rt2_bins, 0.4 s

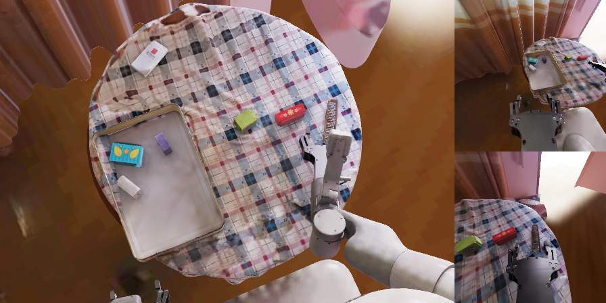R 423 -259 27, 78 -44 -44, -49 -87 1, 66. L 257 214 194, 80 -13 -58, -17 -99 -1, 70. Camera 146 89 1277, 25 -11 -96, -40 -92 0

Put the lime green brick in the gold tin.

0 152 170 142 141 171 181 12 128 128 128 128 128 128 0
